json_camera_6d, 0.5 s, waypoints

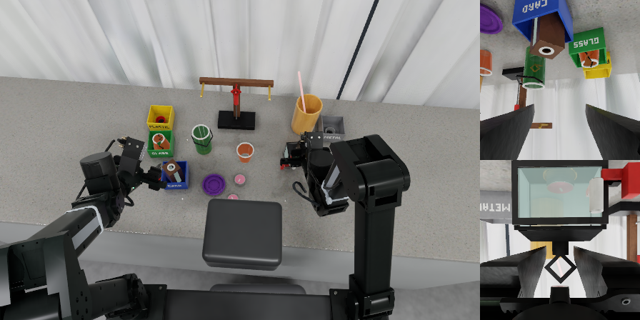R 198 -46 937, -5 -63 78, -100 4 -3, 36. L -242 11 818, 24 -37 90, -95 -29 14, 55. Camera 920, 0 -45 -89
{"right": {"position": [0.198, -0.046, 0.937], "rotation": [0.011, 0.778, 0.628, -0.999, 0.039, -0.030], "gripper": 0.036}, "left": {"position": [-0.242, 0.011, 0.818], "rotation": [-0.205, 0.884, 0.419, -0.949, -0.285, 0.137], "gripper": 0.055}}

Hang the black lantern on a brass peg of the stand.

{"right": {"position": [0.197, -0.049, 0.932], "rotation": [0.014, 0.781, 0.624, -0.998, 0.047, -0.036], "gripper": 0.009}, "left": {"position": [-0.242, 0.011, 0.818], "rotation": [-0.205, 0.885, 0.418, -0.948, -0.285, 0.139], "gripper": 0.056}}
